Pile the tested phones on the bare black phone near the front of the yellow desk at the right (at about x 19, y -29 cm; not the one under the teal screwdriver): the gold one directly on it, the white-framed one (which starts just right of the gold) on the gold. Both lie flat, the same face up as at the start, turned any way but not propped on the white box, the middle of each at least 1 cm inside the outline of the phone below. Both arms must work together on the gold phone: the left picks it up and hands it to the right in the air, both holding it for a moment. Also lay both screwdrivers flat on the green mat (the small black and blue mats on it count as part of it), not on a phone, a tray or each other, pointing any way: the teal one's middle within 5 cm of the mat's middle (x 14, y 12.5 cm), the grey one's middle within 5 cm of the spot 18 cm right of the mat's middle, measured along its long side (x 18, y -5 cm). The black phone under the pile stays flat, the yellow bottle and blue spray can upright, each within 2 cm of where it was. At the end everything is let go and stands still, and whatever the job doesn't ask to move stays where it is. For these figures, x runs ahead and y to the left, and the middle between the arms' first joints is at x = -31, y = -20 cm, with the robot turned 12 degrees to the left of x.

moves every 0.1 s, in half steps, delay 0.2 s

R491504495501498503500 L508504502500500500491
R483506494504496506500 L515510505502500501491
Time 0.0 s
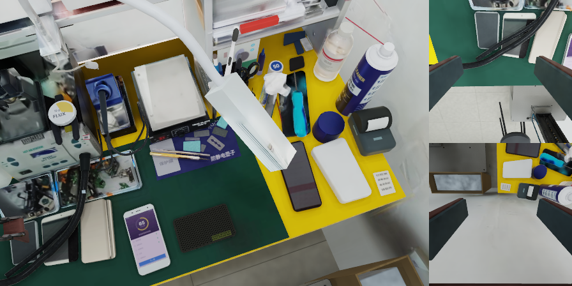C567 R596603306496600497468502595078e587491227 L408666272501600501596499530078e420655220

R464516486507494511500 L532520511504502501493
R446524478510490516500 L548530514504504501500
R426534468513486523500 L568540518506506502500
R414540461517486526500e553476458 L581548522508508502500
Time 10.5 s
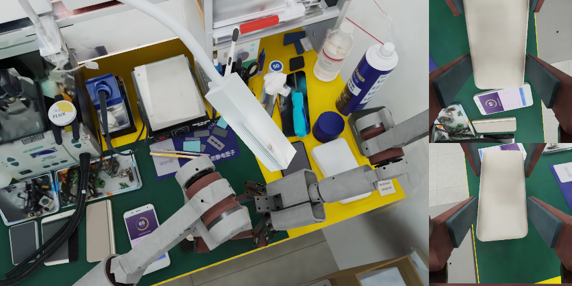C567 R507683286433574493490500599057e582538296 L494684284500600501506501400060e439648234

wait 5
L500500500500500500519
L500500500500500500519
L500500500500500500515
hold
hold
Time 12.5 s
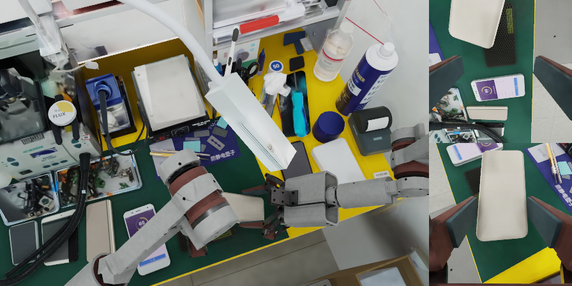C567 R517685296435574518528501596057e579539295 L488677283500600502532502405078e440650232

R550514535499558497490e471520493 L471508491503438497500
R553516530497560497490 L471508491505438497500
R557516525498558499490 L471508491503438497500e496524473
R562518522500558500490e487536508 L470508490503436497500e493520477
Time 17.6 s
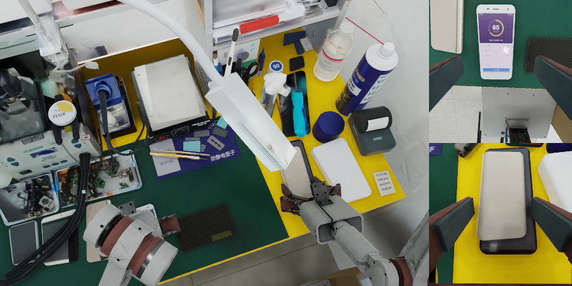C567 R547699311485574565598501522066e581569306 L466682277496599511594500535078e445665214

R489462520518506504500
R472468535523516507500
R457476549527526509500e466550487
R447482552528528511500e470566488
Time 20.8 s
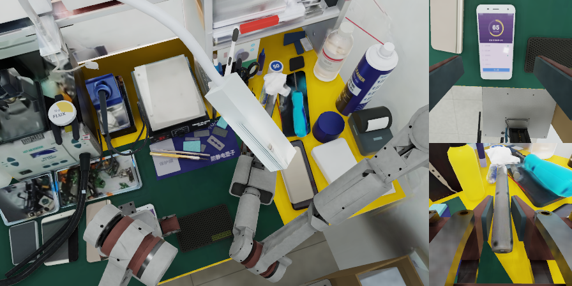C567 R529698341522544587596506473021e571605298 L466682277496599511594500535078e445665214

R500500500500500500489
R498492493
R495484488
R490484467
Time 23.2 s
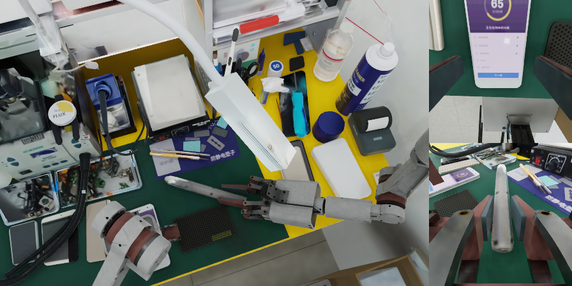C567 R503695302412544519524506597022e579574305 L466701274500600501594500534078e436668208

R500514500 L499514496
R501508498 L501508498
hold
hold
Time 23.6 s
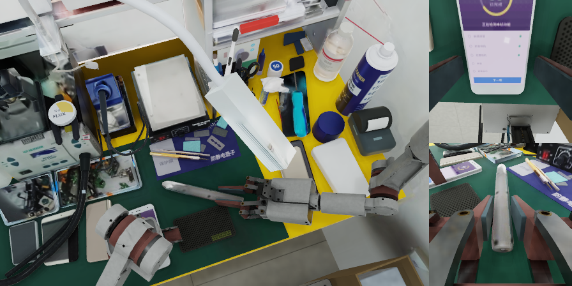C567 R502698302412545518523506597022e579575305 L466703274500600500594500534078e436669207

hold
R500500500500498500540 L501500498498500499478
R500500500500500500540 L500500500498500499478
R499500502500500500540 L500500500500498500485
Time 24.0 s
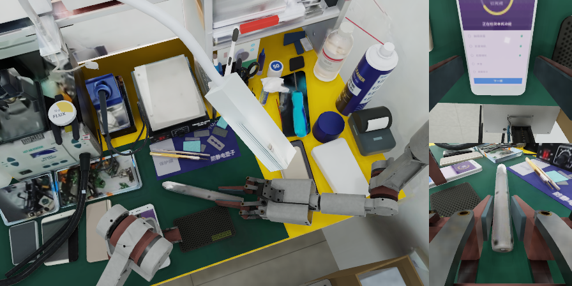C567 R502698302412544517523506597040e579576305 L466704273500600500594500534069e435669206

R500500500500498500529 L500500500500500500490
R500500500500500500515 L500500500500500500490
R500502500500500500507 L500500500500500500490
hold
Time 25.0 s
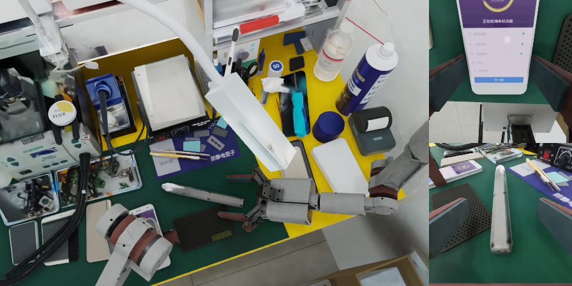C567 R502696302412544517522506597076e579573305 L466701272499600499594501534067e436668208

R504466495501500496500 L515444501501508498490
R508460490502498494500e513448500 L522452505503514499490
R513462481501494490500e514438496 L527468509502532501490
R519466475501492485500 L530480512500548500490
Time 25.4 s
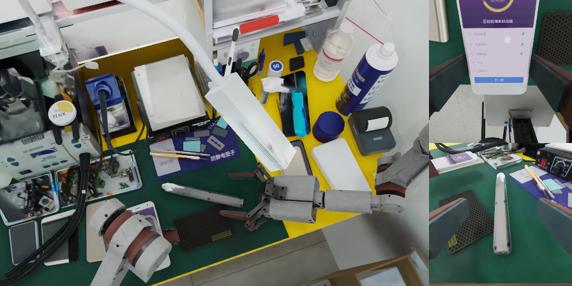C567 R503690301413546517521505598076e580566304 L468691272500600500596500530067e437665213

R525462468502488482500 L529488516500554500490
R531462464500484479500 L529494516500560500490
R531460468500484479500 L527494515502562501490e472470533
R531458474502484482500 L529494516502562501490
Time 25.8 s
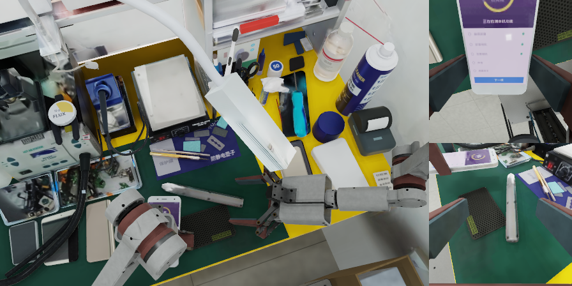C567 R510682293420560508512503599076e581547299 L477688275501600500598499480067e434659221

R528460480502484486500e528426478 L529494516499562502490
R524464485502486486500e533436481 L529494516499562502490
R518468489502490488500 L529494516502562501490
R516474488501490490500 L529494516502562501490e512482521
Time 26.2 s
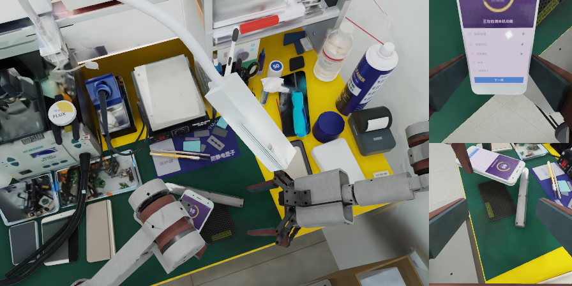C567 R516676288428569500501501600076e583533293 L483687278500600499580499441067e431654227

R510484489501492492500 L529494516500560500490e521486519
R503490490502492494500 L533494515500560500490
R494504492501494496500e504498501 L527494515500556500490
R487512496501496498500e499510508 L525496514500550500490e518486516
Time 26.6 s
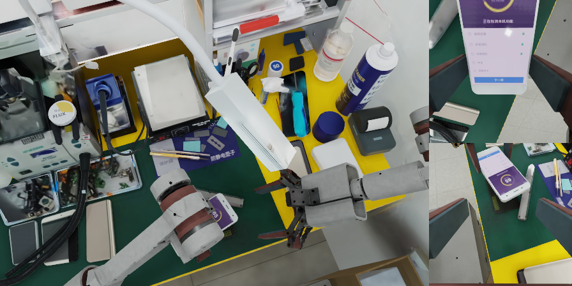C567 R519672285433574496494500600076e585526290 L489686281500600500538500408067e433649232

R483516494 L520496511502540501490e525498506
R484516497 L519496506500532500490
R490512497 L511498506500522500490
R494508498e509510511 L507498504500512500490e518506497
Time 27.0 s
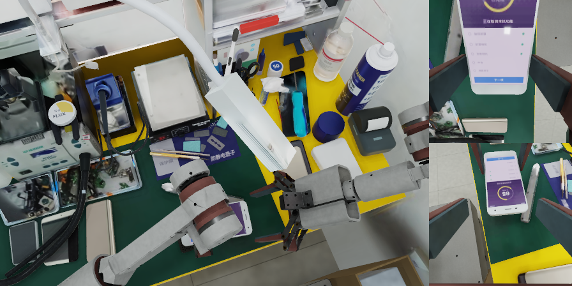C567 R516675285433574495493501600076e585528291 L493686283500600500510500400067e435647235

R497504501e513506511 Le519510494
L504500499
hold
hold
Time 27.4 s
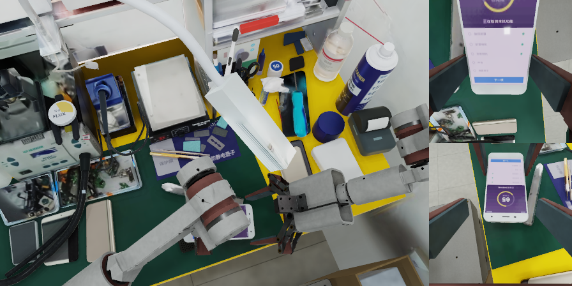C567 R515676284433574495493501600076e585529292 L494685284500600500505500400067e437647235

hold
hold
R494506500
R489512503501502498500
R482520503
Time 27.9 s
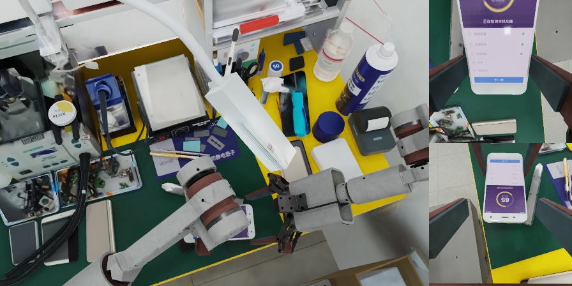C567 R515676285433574495493500600076e584530292 L495685284500600500506500400067e437647235

R474526502e493530517
R475528500e498532520
R476524496
R484518499
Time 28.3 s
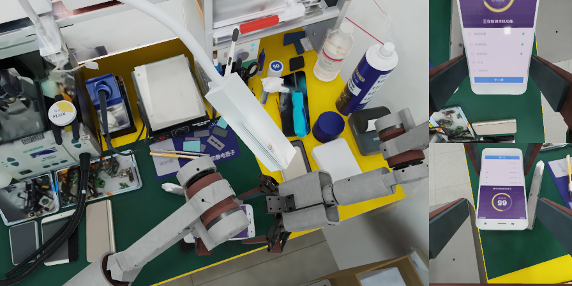C567 R510681285433574495493500600076e582534293 L495685284500600500505500400067e437647235

R488514498
R494506498
Re510504509
Re512504508
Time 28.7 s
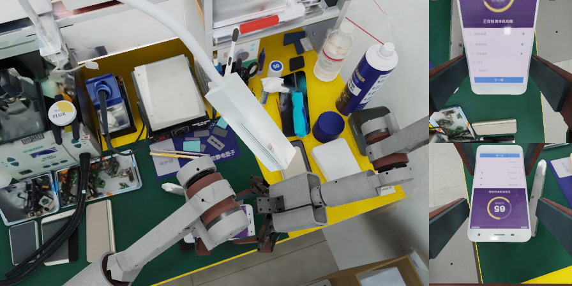C567 R508684285433575496494500600076e581538295 L495685284500600500505500400067e437647235

hold
hold
hold
R500500500498500499480
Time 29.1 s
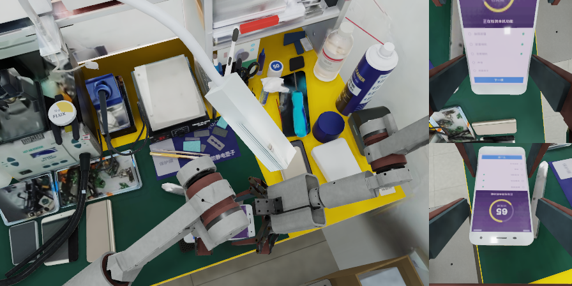C567 R507684285433574495493500600076e581538296 L495685284500600500505500400067e437647235

R500500500498500499480
R500500500500500500486
R500500500500500500491
R500500500500500500491
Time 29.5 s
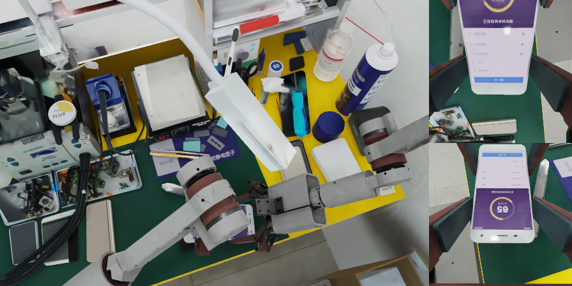C567 R507684285434575495493501600067e582538296 L494685284500600500505500400067e437647235

R500500500500500500491
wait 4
L500500500500500500514
L500500500500500500513
L500500500500500500510
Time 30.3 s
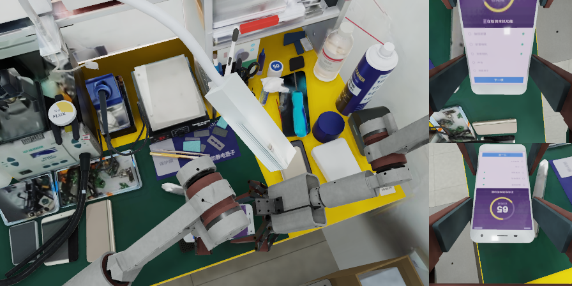C567 R508684285434575495494501600067e582538296 L494685284500600500505500400072e437647235

hold
hold
hold
hold
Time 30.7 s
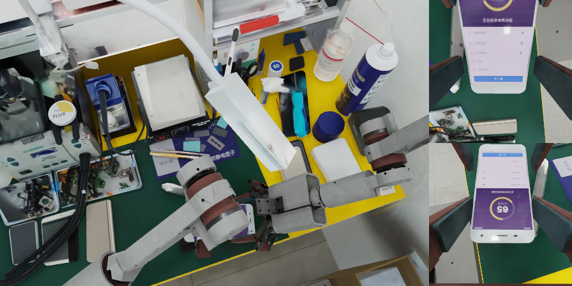C567 R508684285434575495494501600067e582538296 L494685284500600500505500400078e436646235

R510502501 L496492499
R520502502500502500490 L494482500
R527500515500516500490 L485468506501504498500
R532502525500528500490 L477456512501508496500e499488510
R535506535500542500490 L472464529499520491500e484482512
R534506543501554498490 L467480544497532489500
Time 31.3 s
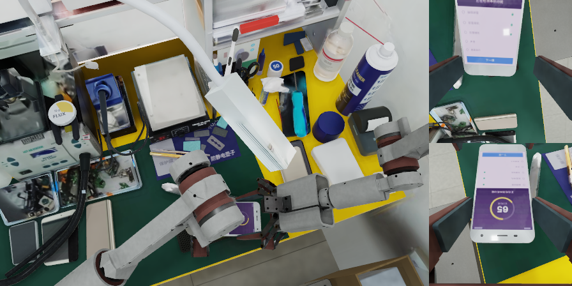C567 R513684289433575503506501600067e581538295 L491679284501600499502499400078e435644237

R541508541499558497490 L458482552498536487500
R543510541498558499490e472512489 L456484551499538485500
R551512536501558498490e477520494 L462488545499528489500
R557512533501560498490 L472490535498522493500
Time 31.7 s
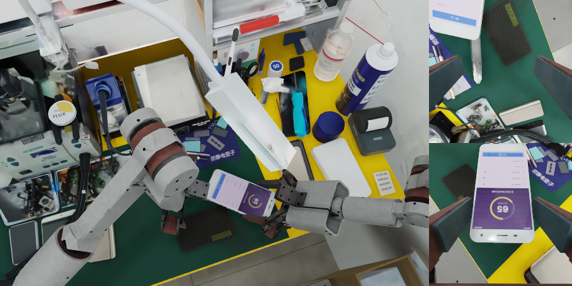C567 R523686301444575536554500584067e573539290 L483675295512599495470499404078e428638240

R562514524498560499490 L480492523497516495500
R565516519498558499490e491532510 L487494515499508496500
R564516517500554500490e505538525 L496498507
R561516512500552500490
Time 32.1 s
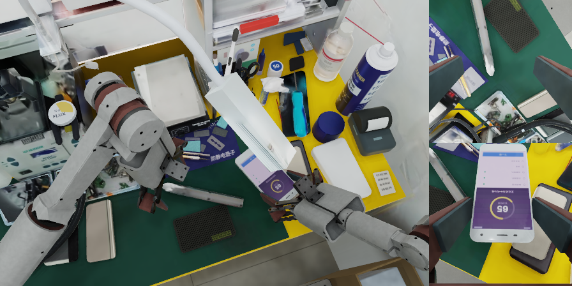C567 R534688306463575555583500556067e568544290 L480673300516599493460500408078e424634242

R552522508498540499490
R537524508498532499490e520546534
R523530506500520500490e530558543
R509540499497508501490
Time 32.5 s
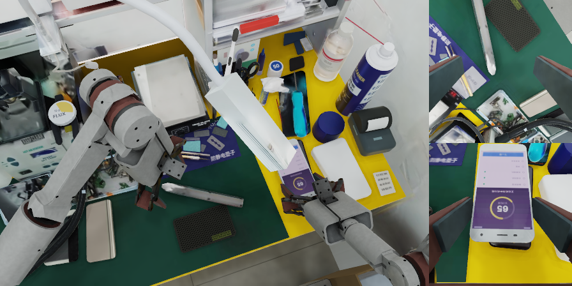C567 R546692309483575564596499526067e568552293 L480673300516598493460500408078e424633242

R505532497
R503518499e520536523
R500508500e522526522
R503504499
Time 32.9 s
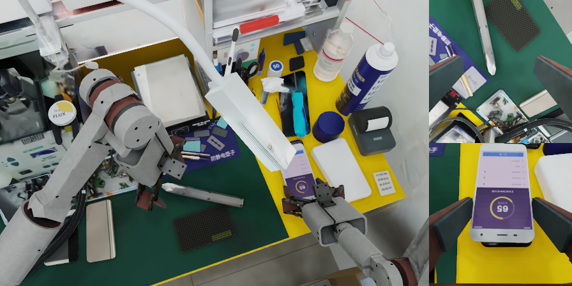C567 R548698309486575564597499523067e572560299 L480673300516598493460500408078e424633242

hold
hold
hold
R500500500500500500514
R500500500500500500510
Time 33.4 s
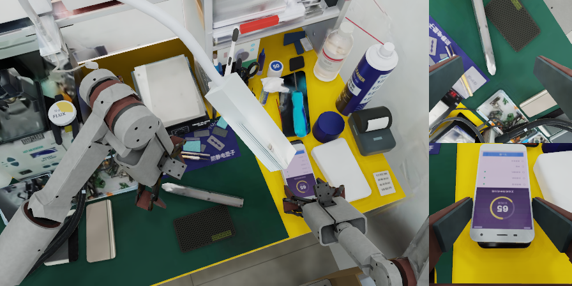C567 R548699309486576564598500522068e574562300 L480673300516598493460500408078e424633242

R500500500500500500507
hold
hold
hold
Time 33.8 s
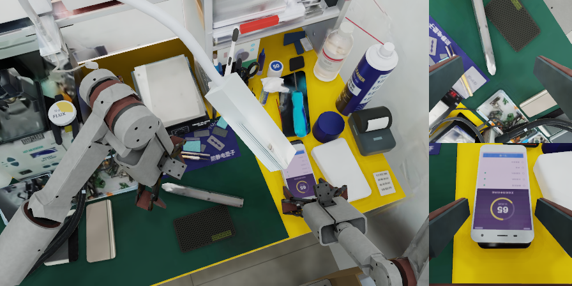C567 R548699309486576564598500522075e574562300 L480673300516598493460500408078e424633242

hold
R499492502504500501500
R499482504506500502500
R498472514510502501500
R496462524515504501500e513506511
R498468546516508497500e518508514
R503476568515514494500
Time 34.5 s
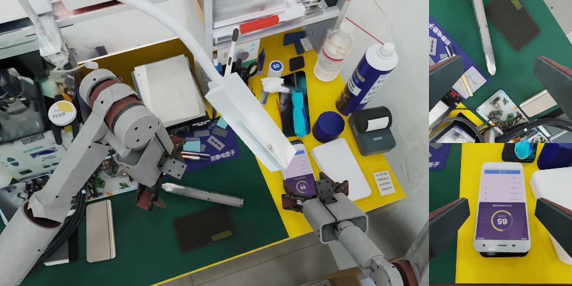C567 R546692313485569571598499522075e573561300 L480673300516598493460500408078e424633242

R501478589518518491500
R498480602520522490500
R495482593518520491500e507524511
R496484583515516492500e515530518
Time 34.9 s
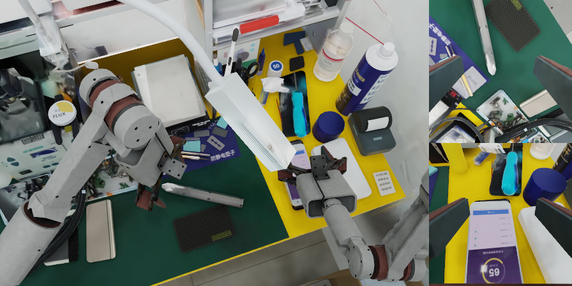C567 R548687332501560580599490507075e574563301 L480673300516598493460500408078e424633242

R502492566510514495500
R500492551509512497500
R500494534507508498500
R500498519503504497500e515520513
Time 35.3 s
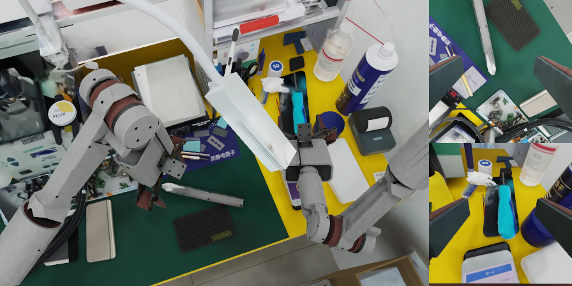C567 R548684347512552585599485495075e575567302 L480673300516598493460500408078e424633242

R499498508e517518514
hold
hold
hold
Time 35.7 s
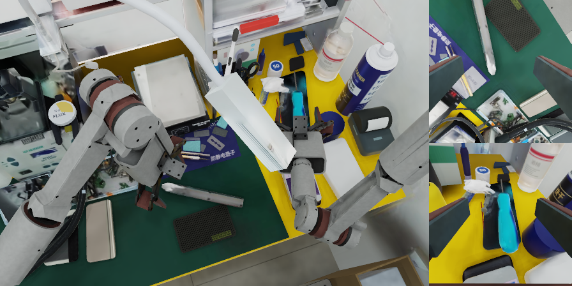C567 R547684349514550585598484493075e576569303 L480673300516598493460500408078e424633242

hold
R503504505498500499467
R503510509496502499467
R508520521493502496476
R512528529492502493494e526520517
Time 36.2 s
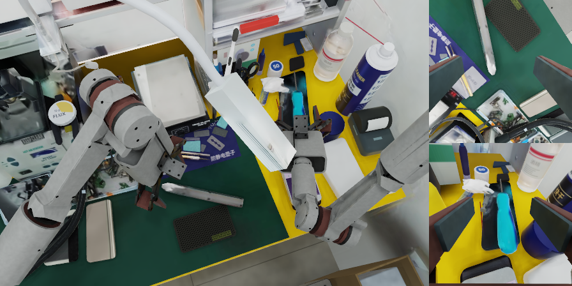C567 R547685350515551585598483493047e577570304 L480673300516598493460500408078e424633242

R514530528494502494500e526526517
R513534519493502496500
R511526512494502498500
R508520509
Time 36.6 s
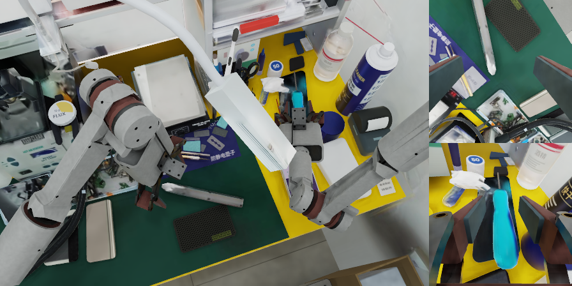C567 R549691356518555581597477494041e580574306 L480673300516598493460500408078e424633242

R504516506
R504514501
R503508499
hold
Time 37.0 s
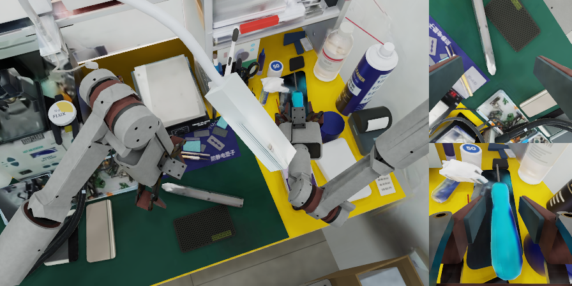C567 R550695357519556581597477493041e581576307 L480673300516598493460500408078e424633242

hold
hold
R500500500498500499471
R500500500499500497471
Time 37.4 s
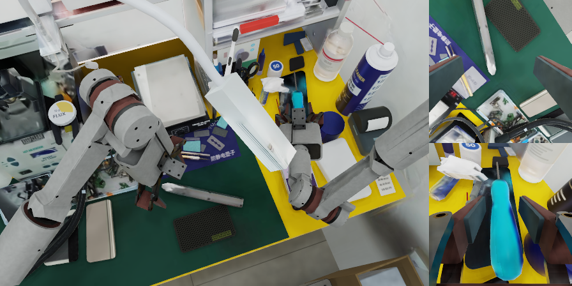C567 R551695356519557580597477493036e581577307 L480673300516598493460500408078e424633242

R499500502500500500482
R498502499500500500485
R500500500501500498485
R500500500500500500485
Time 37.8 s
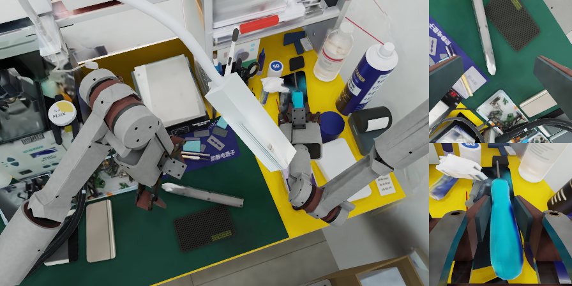C567 R551696357519557580597477493029e581576307 L480673300516598493460500408078e424633242

R501490498
R499480496
R497470484503498499490
R497462472504494499490
R495466444511488499490
R490474421517482499490
